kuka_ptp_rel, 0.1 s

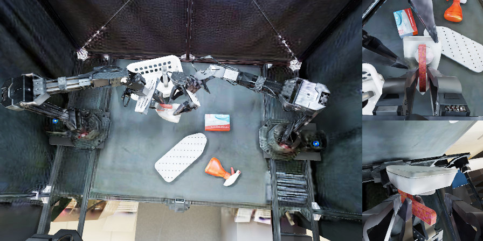R joints -24 10 4 61 56 -64, 52 52 238, -48 69 -54, -88 -36 31, 60. L joints 18 -15 21 -18 57 -143, 53 89 235, -12 -51 -85, -97 25 -2, 9. Camera -266 -4 1051, 31 2 -95, 6 -100 0

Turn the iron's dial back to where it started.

R: PTP_REL {A1 0.30, A2 0.31, A3 -0.15, A4 0.08, A5 -0.33, A6 0.00}
R: GRIP(60.6)
L: GRIP(0.0)
